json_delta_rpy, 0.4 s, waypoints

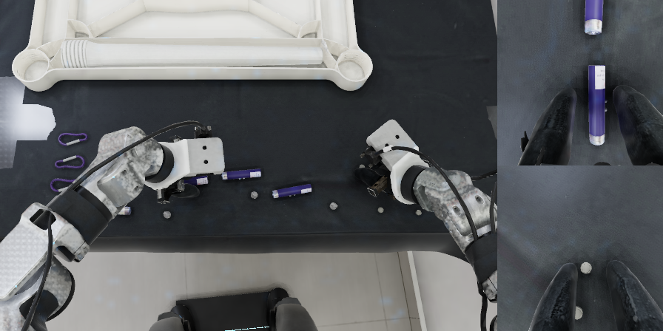R 318 -239 12, 48 32 -82, 56 -83 0, 22. L 324 43 18, -1 -38 -93, -100 -2 2, 31. Camera 149 -8 719, 26 -5 -96, -11 -99 3

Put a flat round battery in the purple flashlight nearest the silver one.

{"right": {"position": {"x": -0.8, "y": 1.3, "z": -1.9}, "rotation": {"roll": -0.3, "pitch": 0.4, "yaw": 0.7}}, "left": {"position": {"x": -1.8, "y": 1.1, "z": -5.7}, "rotation": {"roll": 0.4, "pitch": 0.2, "yaw": -0.3}, "grip": 0.39}}
